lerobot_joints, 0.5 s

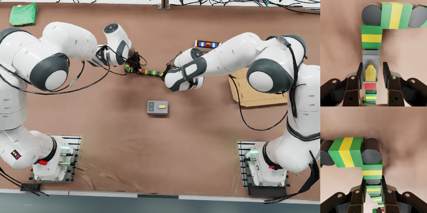R joints 36 40 16 -118 31 183 130, 449 -14 21, 20 41 -89, -90 44 0, 25. L joints -42 34 5 -116 -36 154 -92, 479 130 28, -2 -24 -97, 100 -10 0, 34. Camera -142 -15 1094, 35 1 -94, 2 -100 -1
{"right_j1.pos": 35.9, "right_j2.pos": 39.6, "right_j3.pos": 15.8, "right_j4.pos": -117.6, "right_j5.pos": 30.9, "right_j6.pos": 183.1, "right_j7.pos": 130.5, "right_grip.pos": 29, "left_j1.pos": -42.3, "left_j2.pos": 33.7, "left_j3.pos": 5.1, "left_j4.pos": -116.1, "left_j5.pos": -36.4, "left_j6.pos": 153.7, "left_j7.pos": -91.7, "left_grip.pos": 39}

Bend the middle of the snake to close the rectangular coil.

{"right_j1.pos": 21.2, "right_j2.pos": 42.7, "right_j3.pos": 26.1, "right_j4.pos": -113.3, "right_j5.pos": 20.9, "right_j6.pos": 172.0, "right_j7.pos": 112.2, "right_grip.pos": 0, "left_j1.pos": -39.5, "left_j2.pos": 37.3, "left_j3.pos": 4.6, "left_j4.pos": -109.5, "left_j5.pos": -33.0, "left_j6.pos": 147.8, "left_j7.pos": -83.6, "left_grip.pos": 39}
